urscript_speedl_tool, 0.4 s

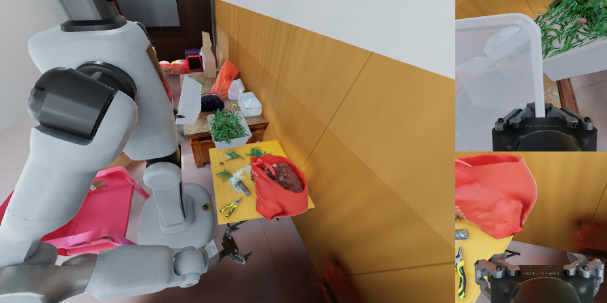R 85 771 170, 72 59 37, 45 0 -89, 102. L -331 674 987, 64 58 50, 19 51 -84, 14. Camera 880, 0 74 68, 100 0 0

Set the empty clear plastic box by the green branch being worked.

speedl(in_tool([0.000, 0.000, 0.000, 0.00, 0.00, 0.00]), a=5) # right
rq_move(0) # right
speedl(in_tool([0.061, 0.013, -0.041, 0.06, 0.09, 0.28]), a=5) # left
rq_move(255) # left
